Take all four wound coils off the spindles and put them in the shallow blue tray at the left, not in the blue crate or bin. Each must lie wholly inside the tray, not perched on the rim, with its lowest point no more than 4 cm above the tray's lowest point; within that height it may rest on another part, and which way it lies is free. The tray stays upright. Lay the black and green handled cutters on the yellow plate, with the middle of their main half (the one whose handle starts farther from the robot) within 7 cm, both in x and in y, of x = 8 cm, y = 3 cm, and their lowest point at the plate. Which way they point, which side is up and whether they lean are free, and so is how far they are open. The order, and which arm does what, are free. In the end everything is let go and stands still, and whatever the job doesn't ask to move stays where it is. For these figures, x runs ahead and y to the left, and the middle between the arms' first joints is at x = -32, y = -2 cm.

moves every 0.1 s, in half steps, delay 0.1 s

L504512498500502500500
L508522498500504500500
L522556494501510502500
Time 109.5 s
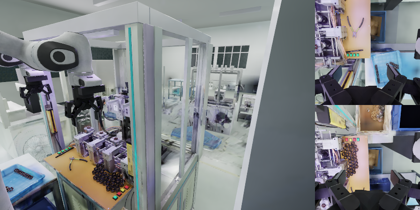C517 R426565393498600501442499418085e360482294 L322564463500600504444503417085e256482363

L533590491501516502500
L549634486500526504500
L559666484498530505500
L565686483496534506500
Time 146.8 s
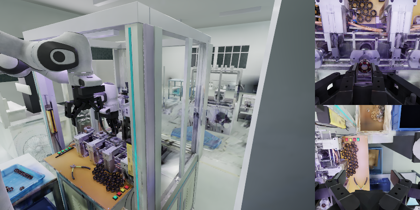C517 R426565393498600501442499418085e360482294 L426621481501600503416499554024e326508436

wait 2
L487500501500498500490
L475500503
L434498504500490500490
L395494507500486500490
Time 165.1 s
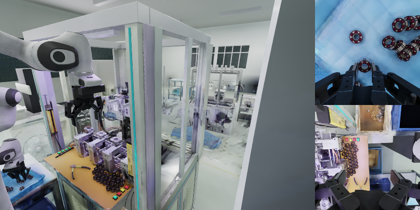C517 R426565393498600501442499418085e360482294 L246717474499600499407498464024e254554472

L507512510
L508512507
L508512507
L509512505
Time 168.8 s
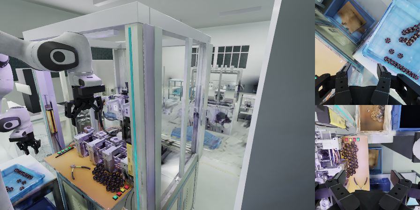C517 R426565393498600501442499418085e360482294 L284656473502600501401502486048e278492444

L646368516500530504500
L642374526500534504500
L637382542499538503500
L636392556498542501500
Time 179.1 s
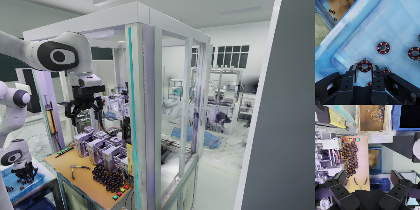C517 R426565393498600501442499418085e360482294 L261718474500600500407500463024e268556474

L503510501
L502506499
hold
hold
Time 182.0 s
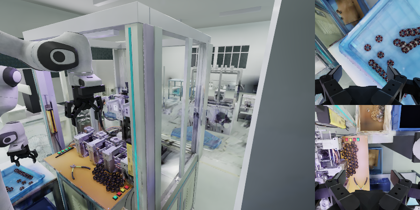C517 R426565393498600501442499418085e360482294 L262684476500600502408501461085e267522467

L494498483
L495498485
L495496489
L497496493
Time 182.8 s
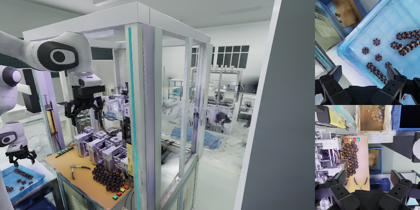C517 R426565393498600501442499418085e360482294 L261684474500600499407500462085e267521467

hold
hold
hold
hold
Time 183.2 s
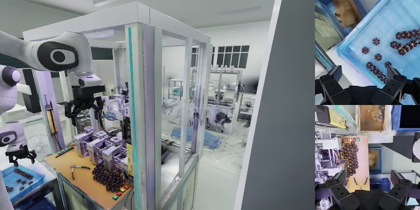C517 R426565393498600501442499418085e360482294 L261684474500600500407500463085e267521466

hold
hold
hold
hold
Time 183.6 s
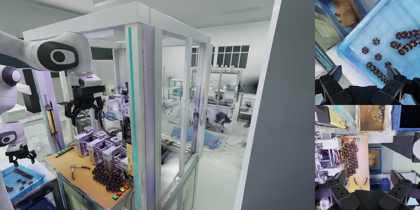C517 R426565393498600501442499418085e360482294 L261684474500600500407500463085e267521466

hold
hold
hold
hold
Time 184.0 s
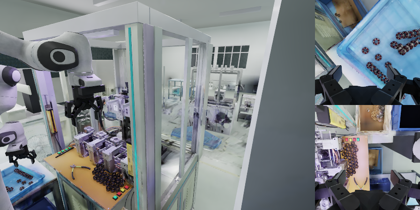C517 R426565393498600501442499418085e360482294 L261684474500600500407500463085e267521466

hold
hold
hold
hold
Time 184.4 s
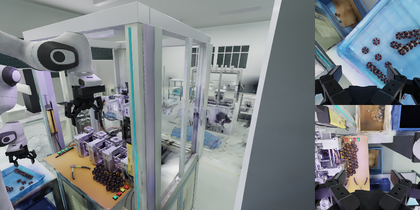C517 R426565393498600501442499418085e360482294 L261684474500600500407500463085e267521466

done
